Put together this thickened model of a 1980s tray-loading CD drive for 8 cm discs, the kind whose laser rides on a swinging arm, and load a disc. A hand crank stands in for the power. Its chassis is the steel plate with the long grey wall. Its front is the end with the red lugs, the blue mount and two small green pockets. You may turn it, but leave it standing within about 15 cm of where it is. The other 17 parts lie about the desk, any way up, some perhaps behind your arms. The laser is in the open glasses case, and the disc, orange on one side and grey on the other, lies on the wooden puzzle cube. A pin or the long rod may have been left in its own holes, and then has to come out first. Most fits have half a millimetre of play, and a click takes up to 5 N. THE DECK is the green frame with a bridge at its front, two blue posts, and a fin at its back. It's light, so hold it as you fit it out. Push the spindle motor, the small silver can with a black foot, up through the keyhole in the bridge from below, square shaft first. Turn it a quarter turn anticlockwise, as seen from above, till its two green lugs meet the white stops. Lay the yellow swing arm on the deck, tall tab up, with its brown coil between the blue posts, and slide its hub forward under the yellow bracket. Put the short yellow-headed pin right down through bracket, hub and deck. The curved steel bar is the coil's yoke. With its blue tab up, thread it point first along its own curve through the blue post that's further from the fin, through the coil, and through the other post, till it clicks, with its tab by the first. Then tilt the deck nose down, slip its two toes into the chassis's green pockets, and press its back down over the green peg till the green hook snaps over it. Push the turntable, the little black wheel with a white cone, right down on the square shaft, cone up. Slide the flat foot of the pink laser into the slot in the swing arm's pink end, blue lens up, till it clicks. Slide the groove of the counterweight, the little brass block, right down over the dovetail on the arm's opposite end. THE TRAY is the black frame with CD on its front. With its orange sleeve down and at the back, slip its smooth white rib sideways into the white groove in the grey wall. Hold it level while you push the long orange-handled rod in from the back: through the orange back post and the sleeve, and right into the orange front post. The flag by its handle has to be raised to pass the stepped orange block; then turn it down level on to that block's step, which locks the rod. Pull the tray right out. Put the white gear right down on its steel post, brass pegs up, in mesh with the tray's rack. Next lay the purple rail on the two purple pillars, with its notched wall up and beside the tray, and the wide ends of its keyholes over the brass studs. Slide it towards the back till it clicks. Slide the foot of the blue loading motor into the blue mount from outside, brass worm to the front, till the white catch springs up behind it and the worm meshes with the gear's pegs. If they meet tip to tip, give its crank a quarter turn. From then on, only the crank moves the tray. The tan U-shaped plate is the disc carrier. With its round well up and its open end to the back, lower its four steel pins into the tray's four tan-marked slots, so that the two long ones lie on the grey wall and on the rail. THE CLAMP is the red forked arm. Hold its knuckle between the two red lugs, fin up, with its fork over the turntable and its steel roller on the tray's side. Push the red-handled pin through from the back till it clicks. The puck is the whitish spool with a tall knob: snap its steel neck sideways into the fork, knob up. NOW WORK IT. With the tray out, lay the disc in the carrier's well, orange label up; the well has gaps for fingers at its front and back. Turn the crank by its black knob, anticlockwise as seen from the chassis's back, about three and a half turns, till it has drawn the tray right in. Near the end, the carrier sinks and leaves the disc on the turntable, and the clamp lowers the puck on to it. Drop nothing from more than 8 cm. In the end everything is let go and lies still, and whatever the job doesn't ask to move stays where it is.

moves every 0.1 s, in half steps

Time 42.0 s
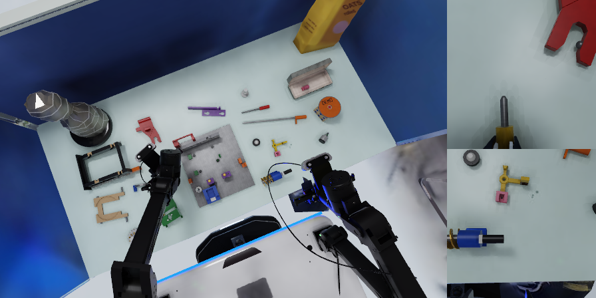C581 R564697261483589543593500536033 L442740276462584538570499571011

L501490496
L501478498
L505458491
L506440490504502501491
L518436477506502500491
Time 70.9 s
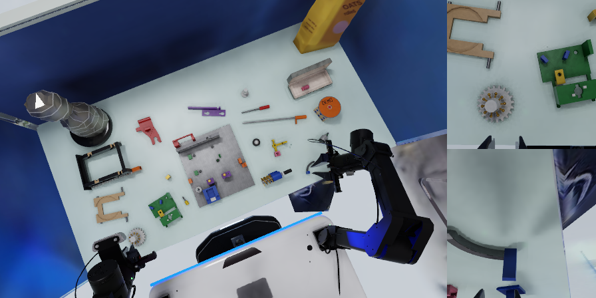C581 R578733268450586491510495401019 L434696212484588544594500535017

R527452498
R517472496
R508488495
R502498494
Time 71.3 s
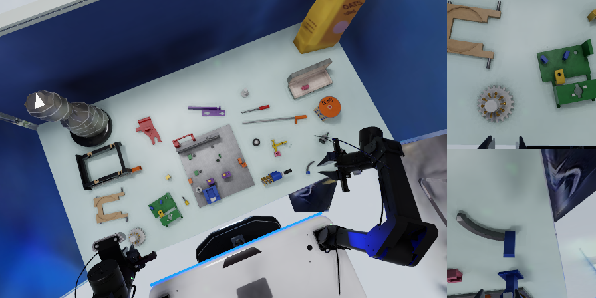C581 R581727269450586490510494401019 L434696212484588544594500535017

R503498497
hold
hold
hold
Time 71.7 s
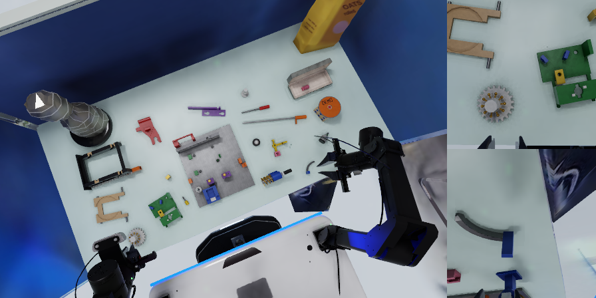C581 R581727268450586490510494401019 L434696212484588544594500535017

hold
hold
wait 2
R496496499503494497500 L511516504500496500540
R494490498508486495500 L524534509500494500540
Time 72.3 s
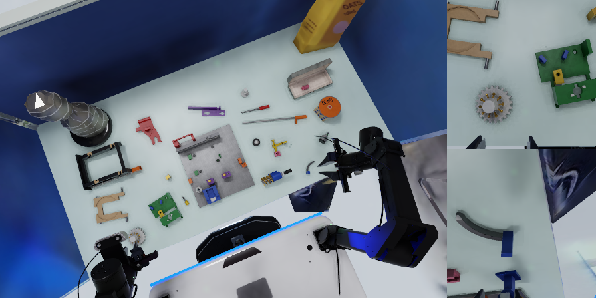C581 R582727268451586490511495401019 L435697212484588544594500535030

R491486496513478494500 L535550514500490500540
R491484496516474493500 L540554520502486501533
R491488496514476492500 L534548518504484501521
R491486496514476491500 L533548519504484500508
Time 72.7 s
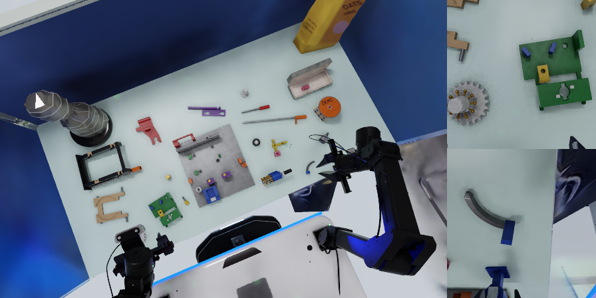C581 R580724268456589491525503403019 L443707215481588543592501539081

R491486496516474491500 L535552520504484500500
R493486497514476492500 L534548518503486499500
R493488495514476492500 L534548518504486501500
R491486495514474491500 L535552520504484501500
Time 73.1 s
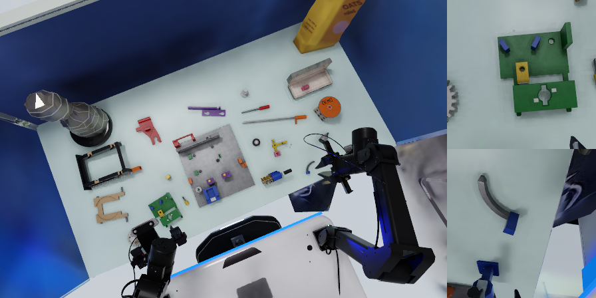C581 R578721267462592493540510409019 L450717218478588542590501544082

R491486496514476491500 L532550517504486501500
R491486496516472491500 L532548517504486501500
R490482498520468488500 L536552518504486501500
R488480498522464487500 L521534512504488501500
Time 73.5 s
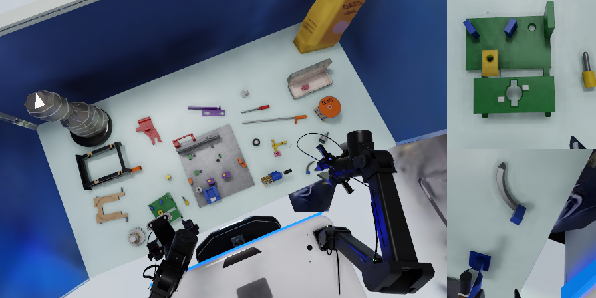C581 R576718265470595498559517421019 L458728221475588541586501551082

R488480498522464487500 L504510506504492500500
R488478498522464487500 L495498502
R487478499522462487500 L494500498
R487478499524462488500 L494500498
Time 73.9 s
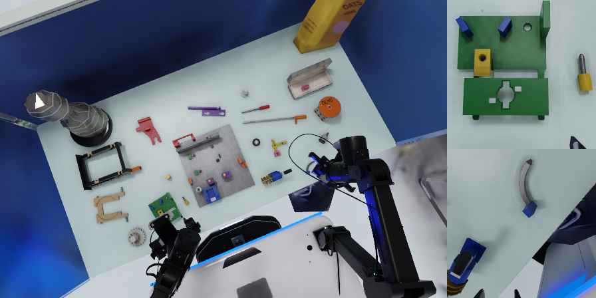C581 R573713264477597505577521440019 L459729222475587542585500552082

R487478499524462488500 L494498498
R487478499524464488500 L496500499
R487480501522464487500 L496500499
R488480504524464488500
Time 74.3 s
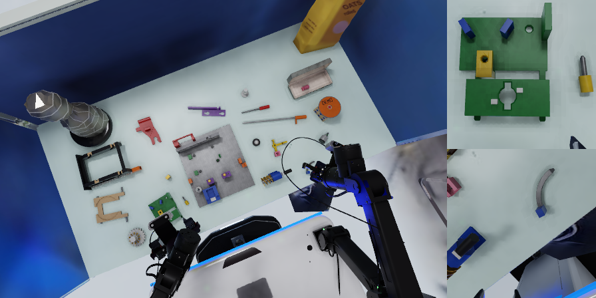C581 R571710263481597512589522459019 L458729222474587542585500553082

R488480504525462486500
R486478503525462486500
R486478503524464488500
R486478503524464488500
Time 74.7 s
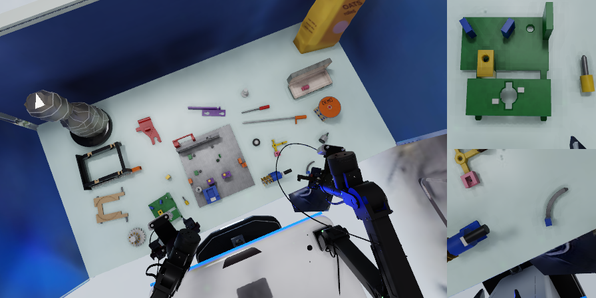C581 R569705261484596522597519485019 L458729222474587542585500553082

R485478505525464486500
R485476505525462486500
R487476506524464488500
R491484507518476492500
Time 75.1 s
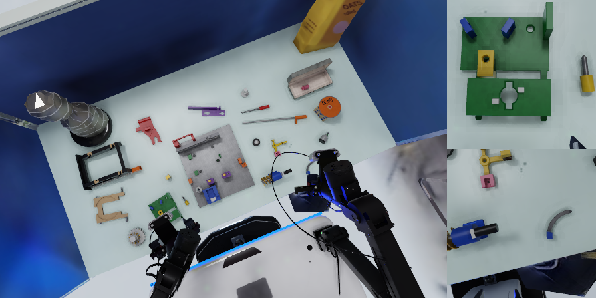C581 R566701260485594532599511512019 L458729222474587542585500553082

R490486509516480493500
R490486509516480493500
R489486506517480494500
R491488507512486496500
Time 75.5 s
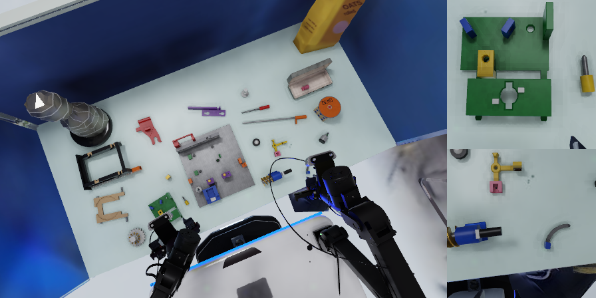C581 R565699260485591538597506525019 L458729222474587542585500553082

R491490507512484496500
R491488507515482495500
R489486506515482495500
R493492508510490497500
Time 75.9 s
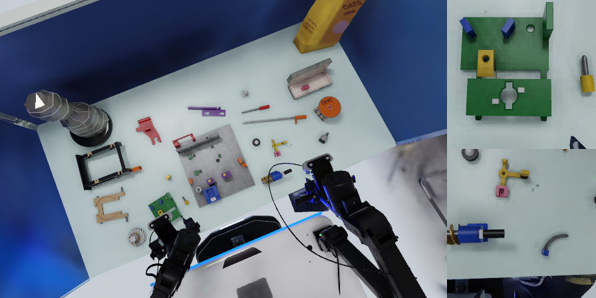C581 R564697260483589541594501535019 L458729222474587542585500553082

R494496510505496498500
R496496511
R496496509
R496496509
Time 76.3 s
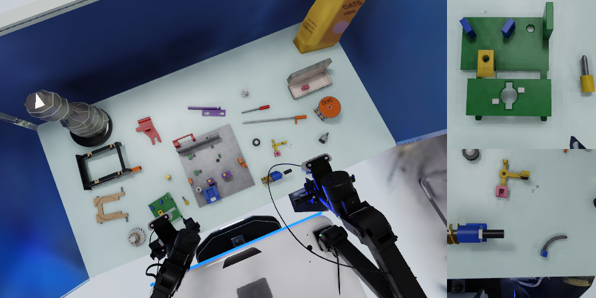C581 R564697260484589542593500536019 L458729222474587542585500553082

R496496509
R497496507
R498498506
hold
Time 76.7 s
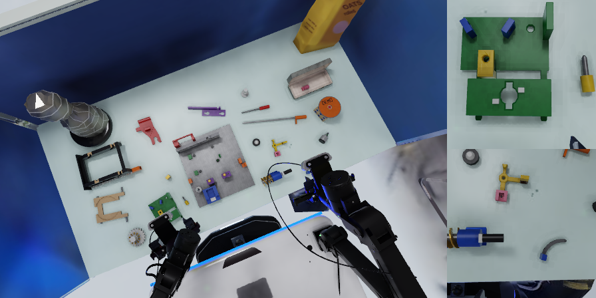C581 R564697261484589543593500536019 L458729222474587542585500553082

hold
hold
hold
L497510503
L495522509
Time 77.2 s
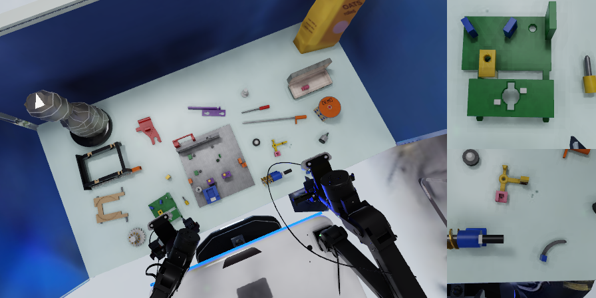C581 R564697261484589543593500536019 L458730222473587541584500553082

L492530516
L494530521
L497524518
L500520515
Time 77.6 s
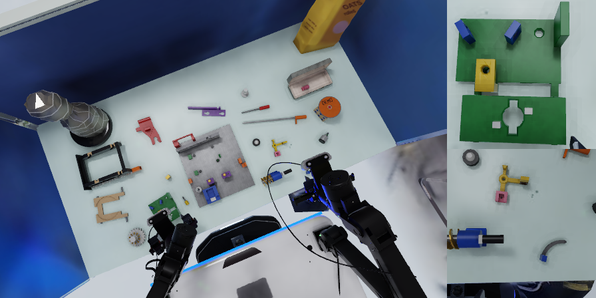C581 R563697261484589543593500536019 L455735224472587541584501554082

L501518513
L502516511
L503514510
L503514510
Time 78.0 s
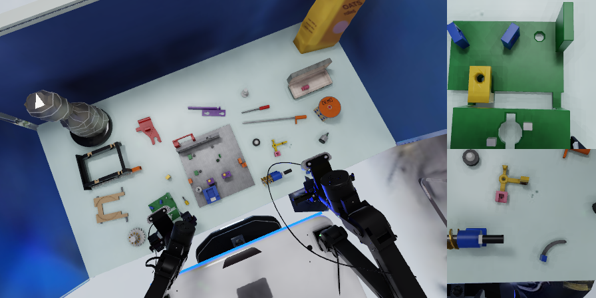C581 R563697261484589543593500536019 L454738226472587541584501554082

L503514510
L503514510
L505508508
L507504505
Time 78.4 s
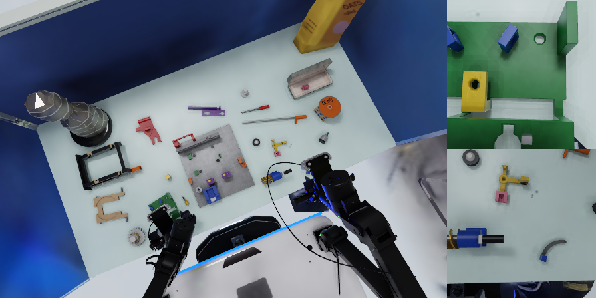C581 R563697261484589543593500536019 L454740227472587541584501554082

L505502504
L506502502501502496460
L506502502501502496460
L506500502501502498460
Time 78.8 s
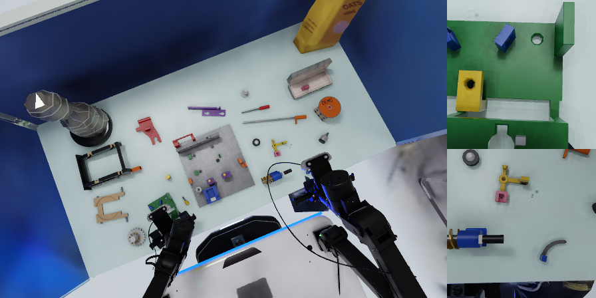C581 R563697261484589543593500536019 L454740227473587542584501554069

L506500502501502498460
L504500501501502498460
L504500501
hold
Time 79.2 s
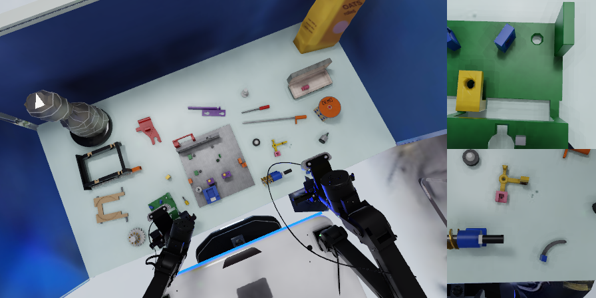C581 R563697261484589543593500536019 L454740227473587542585500553069

hold
hold
R494498500494504504500 L502486501
R487496501488510508500 L500472500
R474496501477516515500 L499450502501502503490
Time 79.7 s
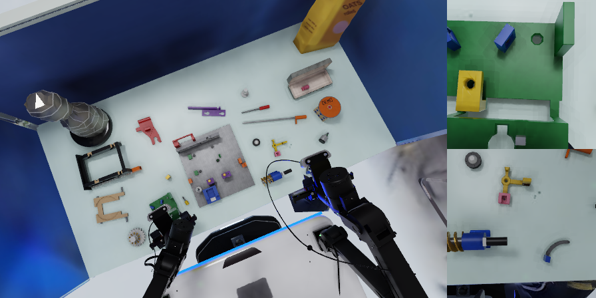C581 R562696262483589541594502534019 L455738227475587542585499552069

R468496498469522520500 L498436506502504505490
R464496499466524521500 L507440516503516510490
R465494497463524522500 L517450522504526512490
R465494497463524522500 L525458529505536515490
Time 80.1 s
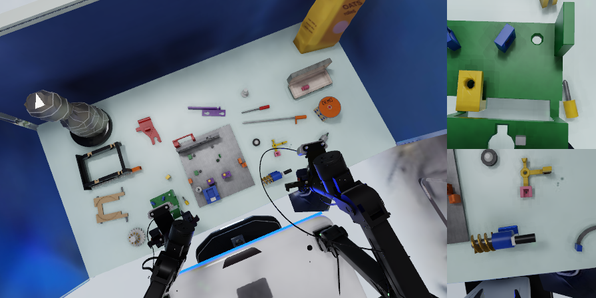C581 R555694264476594525597520517019 L458728230478586547591500542069

R465494495463524522500 L529458535508540514490
R465494495464524520500 L532458538508542514490
R465492495464526520500 L533458541508542512490
R464492494464526520500 L535458542510544513490
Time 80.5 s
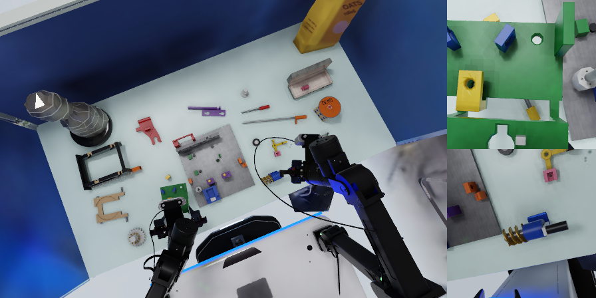C581 R549692265468594511594533497019 L465721236487583554598504517069

R464492494463524522500 L535460542510544513490
R464490494463524522500 L537458542510544513490
R464490494463524522500 L537458542510542513490
R461488496462524521500 L537458542510542513490
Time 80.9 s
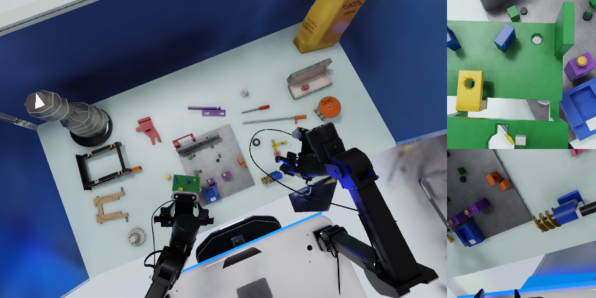C581 R542691266456590498588542476019 L472715243498580560599509490069

R463488496462524521500 L537460542510542513490
R463488496462524521500 L537458542510544513490
R464488494463524522500 L535458542510544513490
R461486496463524522500 L535458542511542511490
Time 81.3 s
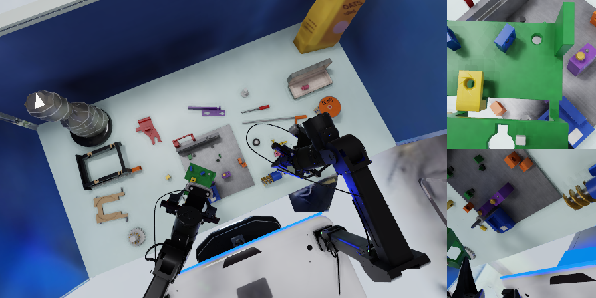C581 R536689267445582487577544455019 L480708250511577562592516464069

R460484497463524522500 L536460540511542511490
R461484500463524522500 L537460538510542513490
R461484500463526522500 L537460538508544512490
R461482500463526522500 L535460537508544512490
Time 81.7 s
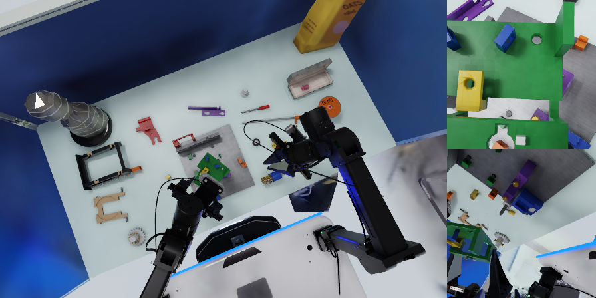C581 R529687268433572481564542435019 L487702257523576561578523442069

R461484500463524522500 L534462535509542510490
R473490498472516517500 L522474521508528507490
R480490496478512513500 L518478520506524507490
R483490495480510512500 L518478520505522508490
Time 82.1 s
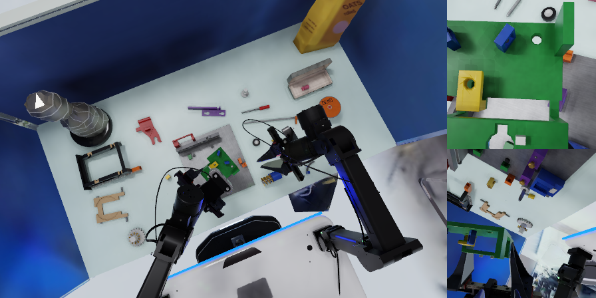C581 R525686269425563479553537424019 L491698261532575558565528429069

R483490495480510512500 L519474522506522507490
R484492496483508511500 L515480517505518504490
R491494495489504506500 L512484513503516503490
R494496493492500505500 L510484513503512503490
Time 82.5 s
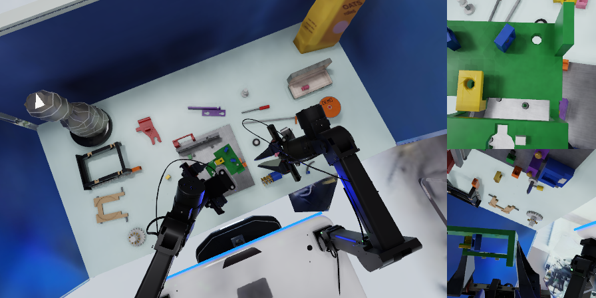C581 R523685270422560479548535420019 L494695264536575555555530423069

R497496492494500504500 L510484513505512504490
R497496492494500504500 L510484513506512502490
R497494492494500504500 L511484511504512501490
R497494490494500504500 L509486510504510501490
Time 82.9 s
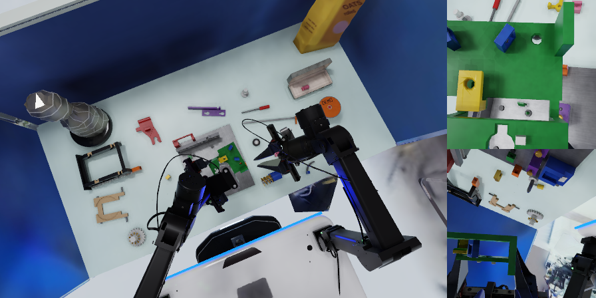C581 R523685270422559478548534419019 L496693266539575554549532419069

R499496491 L504488506502506501490
R500498494 L500492504
L500492504
L500492504
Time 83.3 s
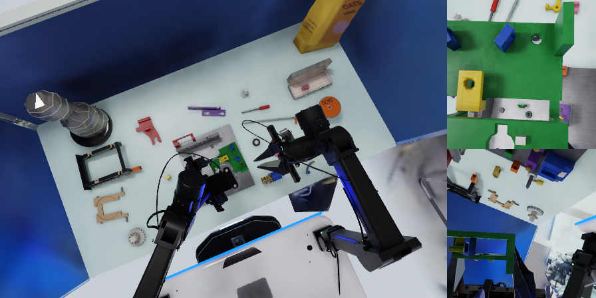C581 R523685269421558478548533419019 L496693266540575553548532418069

L501492503
L501492503
L501494503
L499496502
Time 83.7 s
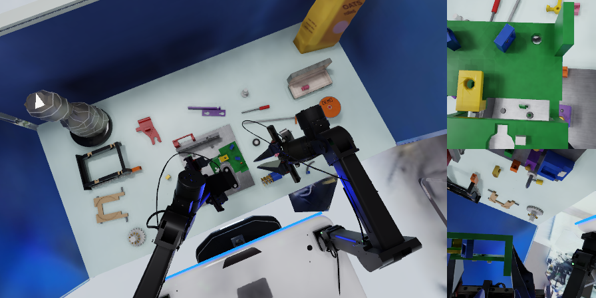C581 R523685269421557477548533419019 L496693266540575553548532418069

hold
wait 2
R491506496
R483512493498502499500
R473518492499504502500
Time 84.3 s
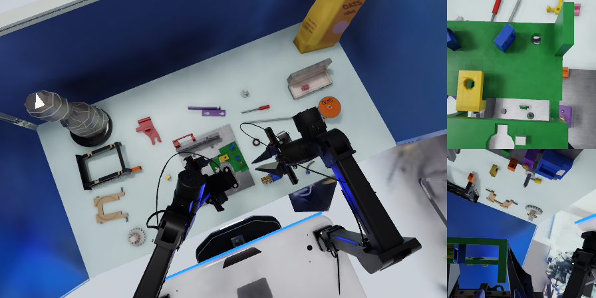C581 R521686267421557477547532418019 L496692266540575553548533418069

R474518494499506502500
R477514498
R482512502
R484512502
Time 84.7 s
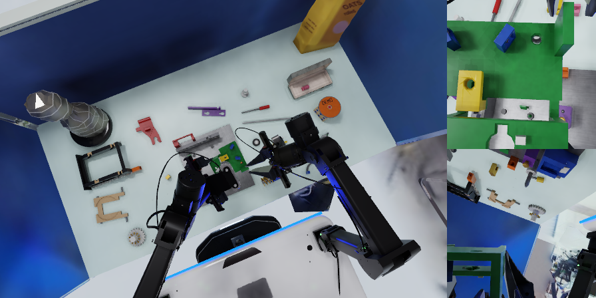C581 R517689266420556477546531417019 L496692266540574553548533418069

R486512503
R488510504
R489510502
R489512502
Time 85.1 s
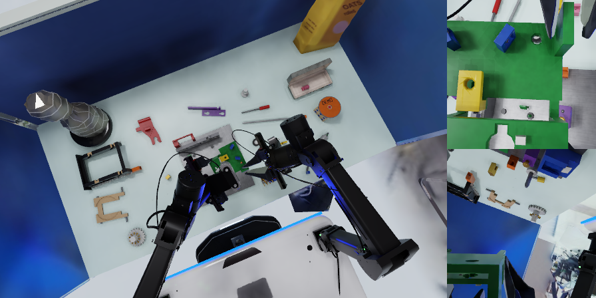C581 R515690265420556477546531417019 L496692266540575553548533418069

R488512504
R493508506
R497504507
R502506507503504497481
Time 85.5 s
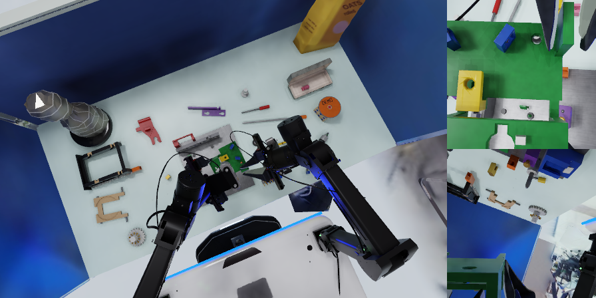C581 R514691265420556477545531416013 L496692266540575553548533418069

R502504507503502497481
R500504506503502497493
R500504504503502497495
R500504504501502498495
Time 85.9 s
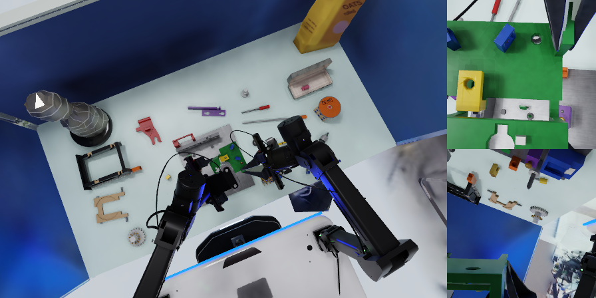C581 R513691265420556478545532417006 L496692266540574553547533418069

R500504504501502498495
R503504503
R503504503
R501504503
R502504501
R502504501
R502504501
